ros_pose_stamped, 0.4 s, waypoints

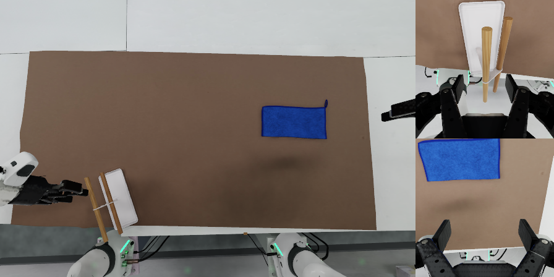R 531 -503 348, -6 0 -100, -7 -100 1, 88. L 294 414 178, -35 -32 -88, 36 -91 19, 65. Camera 444 -19 752, 9 -1 -100, 1 -100 1
right_pose: {position: {x: 0.5305, y: -0.5027, z: 0.3480}, orientation: {x: 0.999, y: -0.036, z: -0.029, w: 0.003}}
right_gripper: {position: 0.0878}
left_pose: {position: {x: 0.2939, y: 0.4141, z: 0.1779}, orientation: {x: 0.957, y: 0.160, z: -0.203, w: 0.132}}
left_gripper: {position: 0.0648}

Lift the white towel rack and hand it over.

left_pose: {position: {x: 0.2719, y: 0.3921, z: 0.1244}, orientation: {x: 0.957, y: 0.160, z: -0.194, w: 0.141}}
left_gripper: {position: 0.0644}
